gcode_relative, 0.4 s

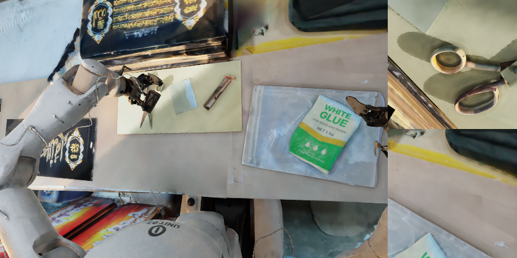R 455 -442 237, 89 37 -27, 39 -92 2, 120. L 499 198 95, 7 -30 -95, -78 58 -24, 101. Camera 300 -199 818, 8 30 -95, 3 -95 -30

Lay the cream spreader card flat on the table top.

T2 G91 G1 X5.7 Y-38.3 Z-23.4 A7.5 B0.3 C-14.4 S100.6
